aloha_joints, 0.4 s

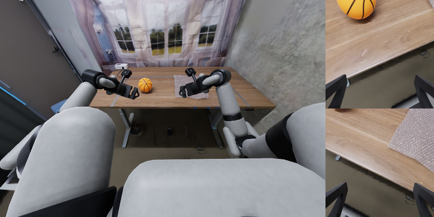R joints -14 15 -7 -130 46 89 19, 562 -94 168, 63 29 -72, 42 -91 1, 89. L joints -12 52 6 -127 57 71 -6, 559 245 162, 62 -30 -73, -43 -90 1, 89. Torso joints 657. Base. Camera 66 60 523, 70 -1 -71, -1 -100 0
[-0.201, 0.903, 0.112, -2.222, 0.987, 1.237, -0.101, 0.99, -0.243, 0.267, -0.125, -2.263, 0.796, 1.558, 0.331, 0.99, 0.657, 0.000, 0.000, 0.000]

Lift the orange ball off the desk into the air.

[-0.201, 0.903, 0.112, -2.222, 0.987, 1.237, -0.101, 0.99, -0.244, 0.267, -0.124, -2.263, 0.795, 1.558, 0.331, 0.99, 0.657, 0.020, 0.003, 0.000]
